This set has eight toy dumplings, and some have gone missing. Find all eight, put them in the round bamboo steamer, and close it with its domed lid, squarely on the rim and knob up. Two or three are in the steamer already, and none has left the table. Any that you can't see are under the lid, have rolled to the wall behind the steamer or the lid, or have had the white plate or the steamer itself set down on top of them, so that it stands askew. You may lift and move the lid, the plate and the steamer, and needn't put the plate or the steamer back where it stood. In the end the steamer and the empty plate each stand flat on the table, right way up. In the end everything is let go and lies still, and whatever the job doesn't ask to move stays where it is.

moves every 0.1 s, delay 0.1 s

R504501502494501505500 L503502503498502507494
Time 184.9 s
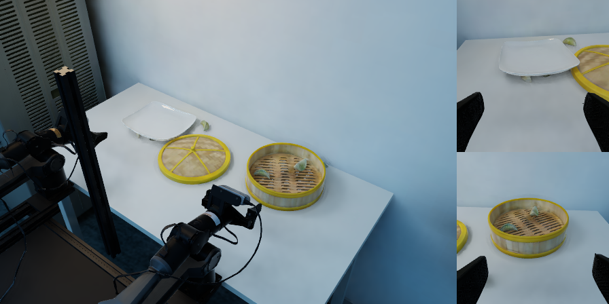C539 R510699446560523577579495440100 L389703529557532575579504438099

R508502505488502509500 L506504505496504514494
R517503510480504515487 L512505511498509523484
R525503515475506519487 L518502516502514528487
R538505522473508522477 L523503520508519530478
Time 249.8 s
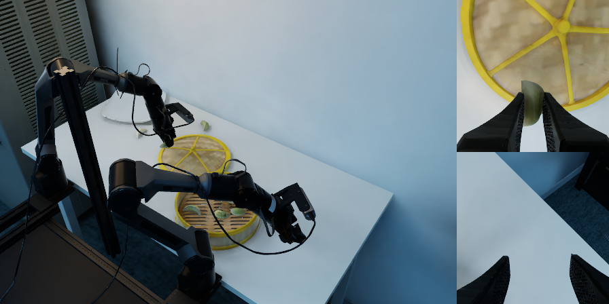C539 R544702421564576512522497402057 L449719528518598506557495418017

L526496424496502497490
L527494425496502497490
L529492425496501495490
L529493425495500495490
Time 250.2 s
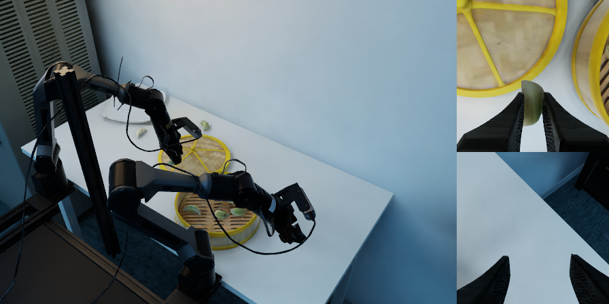C539 R544702421564576512522497402057 L458716503522597501554489416017

L529496425494499496490
L529497425494498496490
L529498426494497496490
L529500426493496496490
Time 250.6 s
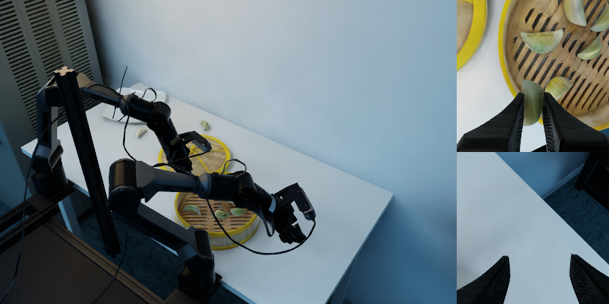C539 R544702421564576512522497402057 L467713481528596496553481417017

L526515433493494499490
L524529440494492502490
L517543460497491506490
L511551476499491508490
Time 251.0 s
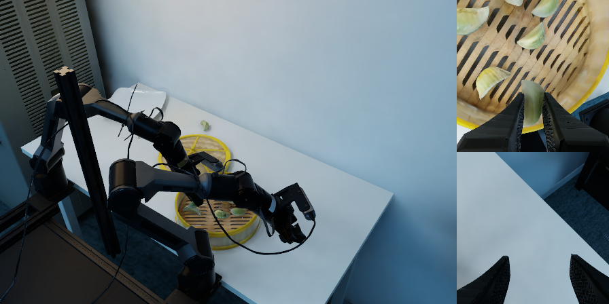C539 R544702421564576512522497402057 L478717455531594490557473423017

L505544489501494508490
L503535496502497506490
L501521498502499503490
L500512499
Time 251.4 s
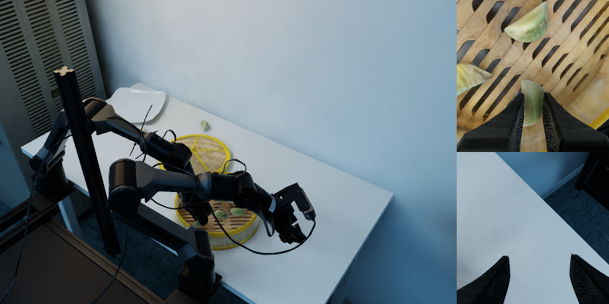C539 R544702421564576512522497402057 L480729451525596492564477427017

L500507500501499501517
L500506500501500501517
L500506500501500501513
L499507500
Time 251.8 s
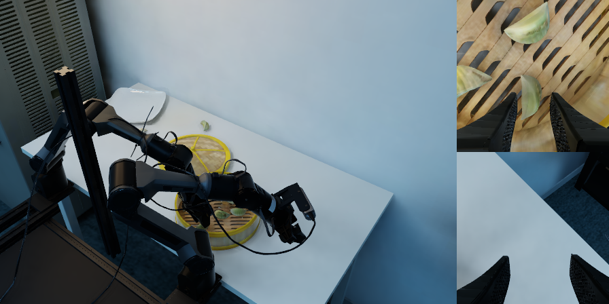C539 R544702421564576512522497402057 L480730451525597492564477427032

L498506500
L499504500
L499502499
L498493499499500499500
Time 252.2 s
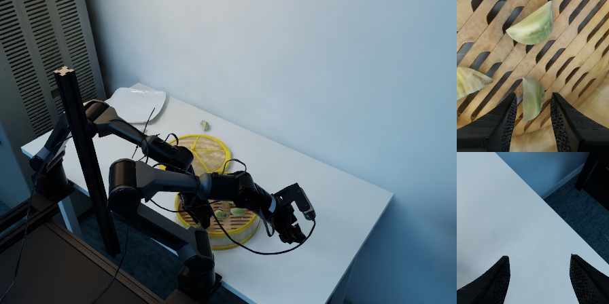C539 R544702421564576512522497402057 L480731452524597493565478427033

L497485499499501497500
L495471501498501495500
L494458501497501492500
L496459501497501492500
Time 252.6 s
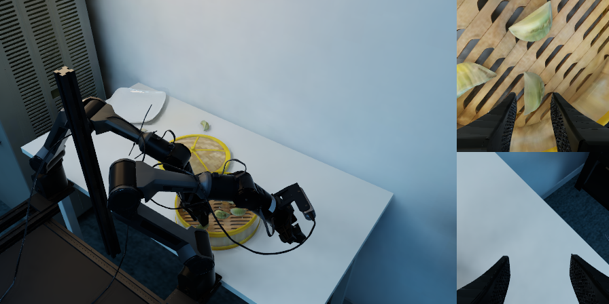C539 R544702421564576512522497402057 L479727452526596492564477427033

L497467501497501493500
L499481500498501496500
L499491500499501497500
L500495500
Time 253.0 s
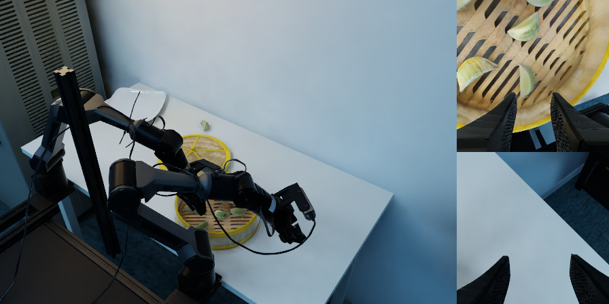C539 R544702421564576512522497402057 L478718452531595490562472427033

L500496500
L501495499
L502495499
L502496499
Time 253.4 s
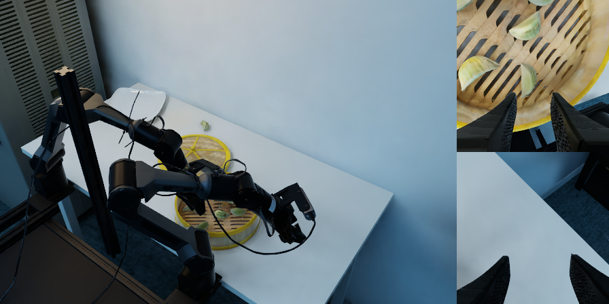C539 R544702421564576512522497402057 L477717452531594490562472427033

L501497499
hold
hold
hold
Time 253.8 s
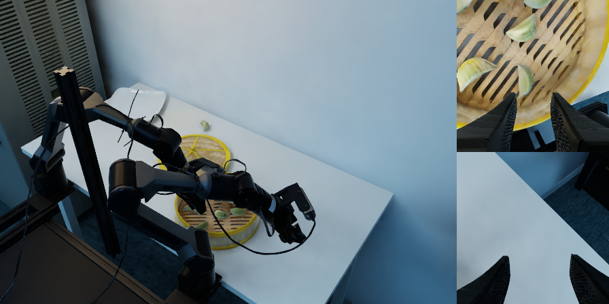C539 R544702421564576512522497402057 L478716452533594490561470427033

hold
L498495503500501500500
L497490506500502499500
L488489523502501500500
L479492538504501502500
L472499555505499505506
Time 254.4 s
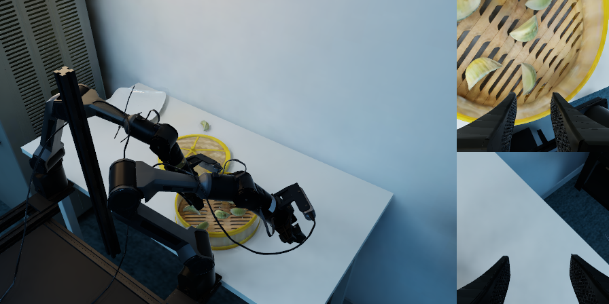C539 R544702421564576512522497402057 L475713455533594490559471425033

L468504564506499507506
L466507567506498508507
L464508568505497509500
L462509567504496509505
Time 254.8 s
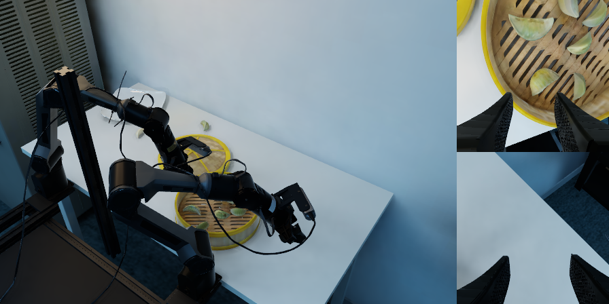C539 R544702421564576512522497402057 L465713476528596496562479424041

L461509567504495509500
L461509566503494509505
L461509566502493509500
L460509566501491508505
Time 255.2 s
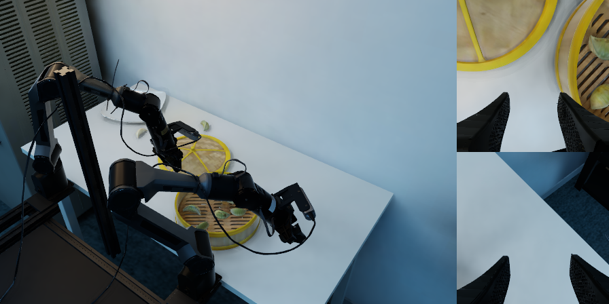C539 R544702421564576512522497402057 L454715499521598502568487427047

L459508566501490508500
L459508565500490507500
L460508565500489507500
L460508564499489506500
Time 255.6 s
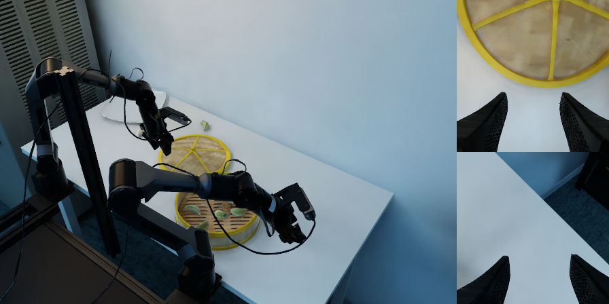C539 R544702421564576512522497402057 L442717522515599506576493436051

L460508563498489506500
L459510563498489506500
L460511563498489505500
L463510564498490504500
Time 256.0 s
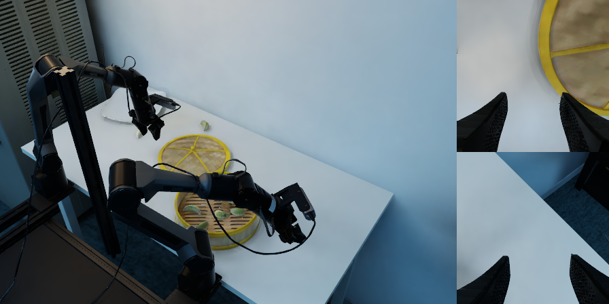C539 R544702421564576512522497402057 L430719544510599509584497446051

L464510565498491503500
L468513557497493503500
L471516549497494503500
L481518531496496503500
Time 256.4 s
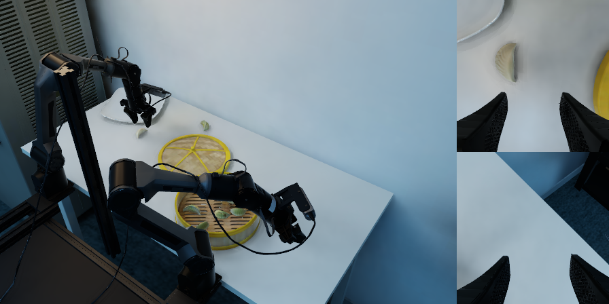C539 R544702421564576512522497402057 L418722566506599510589499455051

L489519517495498503500
L495514506495499502500
L498508501496499501500
L499504499497499501500
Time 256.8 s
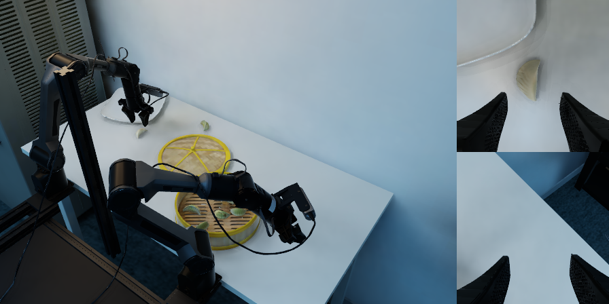C539 R544702421564576512522497402057 L415727572504600508590499457051

L499503498497499501500
L499503498497499501500
L498503498497499501500
L498503499
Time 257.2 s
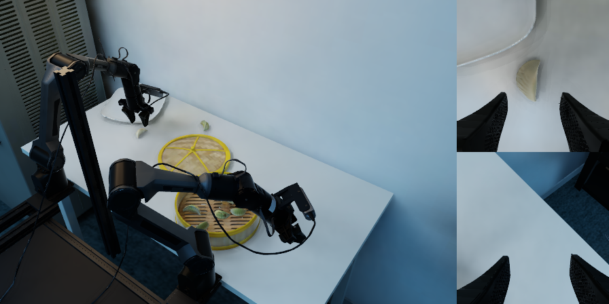C539 R544702421564576512522497402057 L415727572504600507590499457051

L499502499
hold
hold
hold
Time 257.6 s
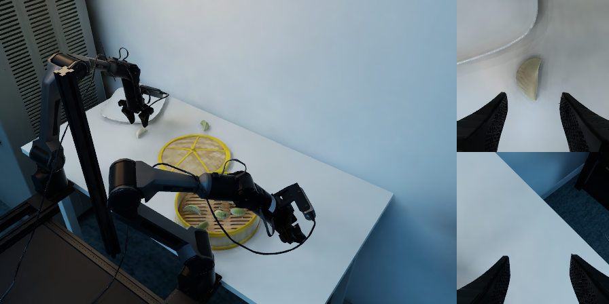C539 R544702421564576512522497402057 L415728572504600505590499457051

L498508506501506500500
L496516511501513501500
L497524510501511501500
L500529509502507500500
L503524507502502499500
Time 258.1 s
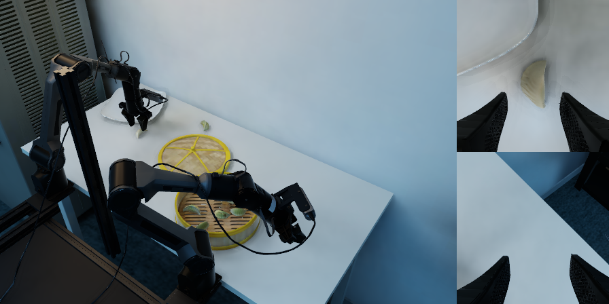C539 R544702421564576512522497402057 L413733574502600503586500448051

L502519504
L501513501
L500510501
L500507500
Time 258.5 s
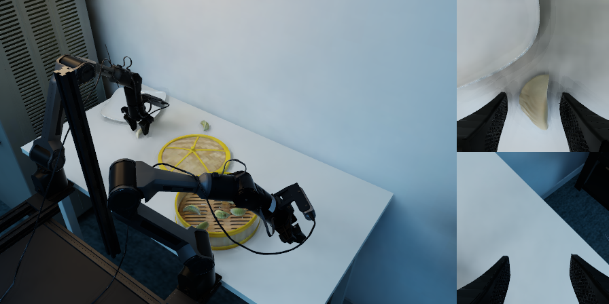C539 R544702421564576512522497402057 L414738575503600503585499448051

L500505500
L500503500501500499460
L500503500501501499460
L499503500501501500463
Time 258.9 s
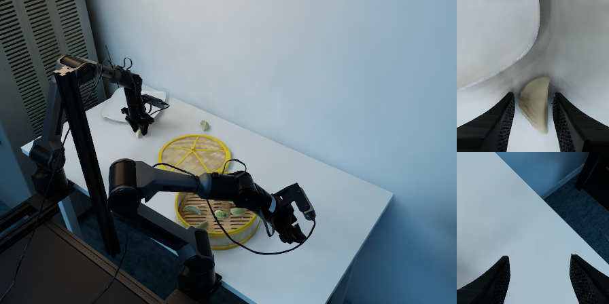C539 R544702421564576512522497402057 L414739575503600504585499448030

L499502500501500500477
L499502500501500500477
L499501500501500500477
L500494500502500499490
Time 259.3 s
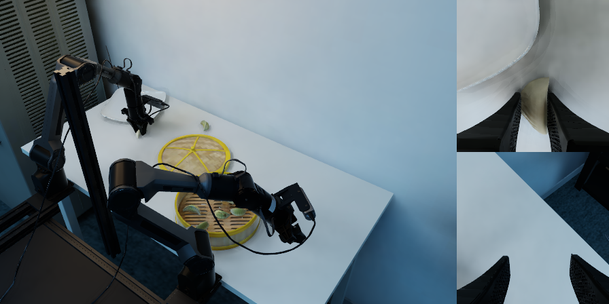C539 R544702421564576512522497402057 L414740575504600504585499448023

L499488499503500499490
L499474499505500497490
L500461500508500495490
L501458502509500495490
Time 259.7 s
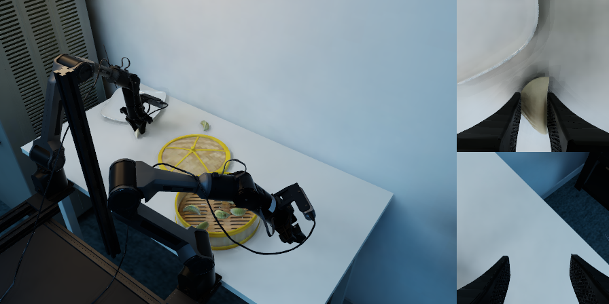C539 R544702421564576512522497402057 L413736574505600507585499448023

L501460502508500495490
L500474501505500497490
L499486501503500499490
L499493500
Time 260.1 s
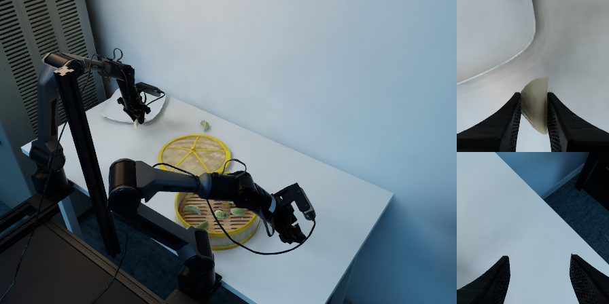C539 R544702421564576512522497402057 L414726575510598515585499448023

L499495500
L499495500
L500495500
L500496500
L500497500
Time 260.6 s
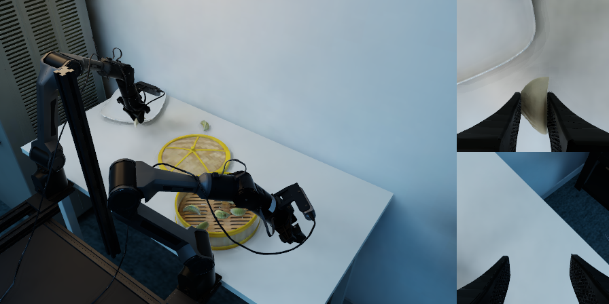C539 R544702421564576512522497402057 L414725575511598515585499448023

hold
hold
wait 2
L507498491500504500490
L513498482500507500490
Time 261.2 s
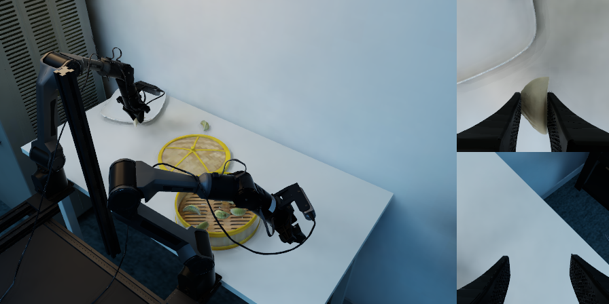C539 R544702421564576512522497402057 L414725575510598516585499448023

L523497465499514501490
L531497450499520502490
L537497440499525502490
L539496436499528502490
